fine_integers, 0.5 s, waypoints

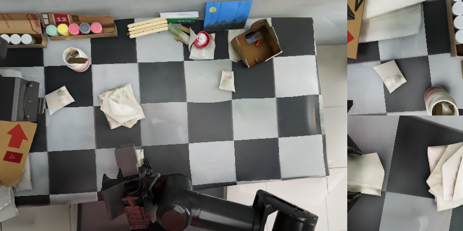R 171 42 19, 30 4 -95, 13 -99 0, 52. L 375 301 135, 0 0 -100, -18 -98 0, 105. Camera 301 -29 872, 1 -7 -100, -10 -99 7
17091,4199,1882,-30828,-1960,-4707,5213,37495,30132,13517,31281,-2895,-8,10453

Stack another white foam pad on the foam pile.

17162,4230,4829,-30791,-1940,-4692,4562,37480,30114,13504,31280,-2894,-12,10460
